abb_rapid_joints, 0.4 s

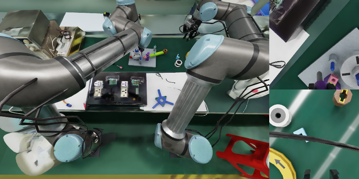R joints 73 -49 58 -99 -90 37, 769 -411 153, 0 0 -100, 81 58 0, 30. L joints 55 -65 81 -117 -104 11, 612 -44 201, 1 -30 -95, 74 64 -19, 21. Camera 76 1 753, 38 0 -93, 1 -100 0
T_ROB_R: MoveAbsJ [72.6,-49.0,58.4,-99.3,-90.1,36.8], vmax, fine, tool0;
T_ROB_R: g_MoveTo 29.8;
T_ROB_L: MoveAbsJ [54.7,-64.5,81.2,-117.0,-103.9,11.4], vmax, fine, tool0;
T_ROB_L: g_MoveTo 20.7;

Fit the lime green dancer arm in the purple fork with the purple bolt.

T_ROB_R: MoveAbsJ [72.5,-48.9,58.5,-99.5,-90.1,36.8], vmax, fine, tool0;
T_ROB_R: g_MoveTo 29.4;
T_ROB_L: MoveAbsJ [49.6,-53.4,73.3,-124.0,-92.3,9.9], vmax, fine, tool0;
T_ROB_L: g_MoveTo 0.0;
